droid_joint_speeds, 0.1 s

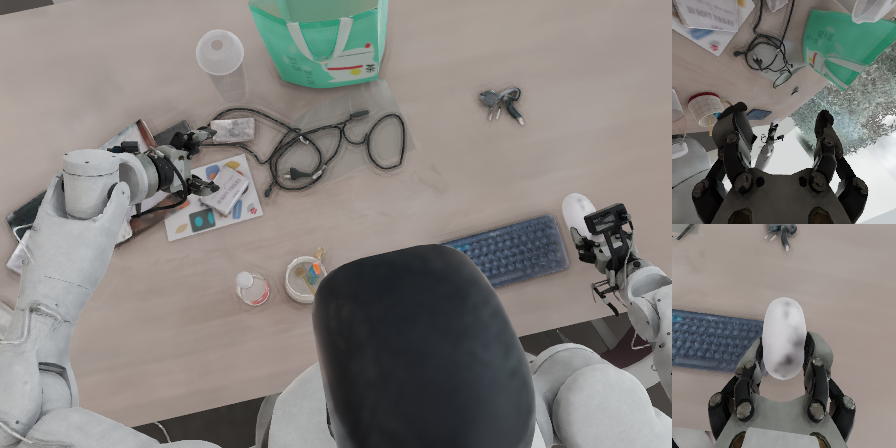R joints -149 -49 128 -109 -46 -16 8, 262 -502 94, 79 6 -60, 13 -99 8, 55. L joints -159 38 155 -83 -82 51 -20, 524 173 247, 29 -64 -71, 77 -28 57, 84. Camera 101 50 1332, 23 -6 -97, -25 -97 0

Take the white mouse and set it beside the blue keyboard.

[0.29, 0.03, -0.23, 0.67, 0.15, -0.12, -0.16, 0.65, 0.00, 0.00, 0.00, 0.00, 0.00, 0.00, 0.00, 0.29]
